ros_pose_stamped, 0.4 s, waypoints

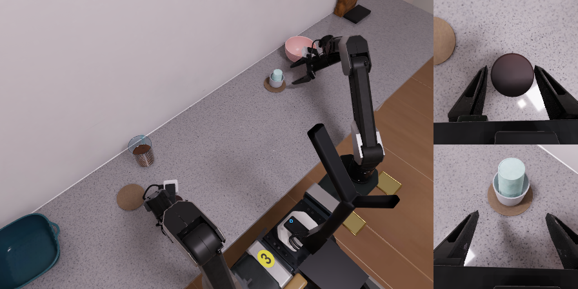R 452 -503 68, 56 60 -57, 73 -68 -1, 94. L 326 261 65, 54 -37 -76, -58 -82 -1, 69. Camera -50 417 1024, 40 -37 -84, -67 -74 0
right_pose: {position: {x: 0.4517, y: -0.5027, z: 0.0685}, orientation: {x: -0.814, y: -0.350, z: -0.424, w: 0.188}}
right_gripper: {position: 0.0939}
left_pose: {position: {x: 0.3256, y: 0.2615, z: 0.0653}, orientation: {x: 0.893, y: -0.285, z: 0.333, w: 0.103}}
left_gripper: {position: 0.0688}

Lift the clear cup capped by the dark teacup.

right_gripper: {position: 0.0947}
left_pose: {position: {x: 0.3233, y: 0.2643, z: 0.0243}, orientation: {x: 0.770, y: -0.378, z: 0.464, w: 0.222}}
left_gripper: {position: 0.0719}
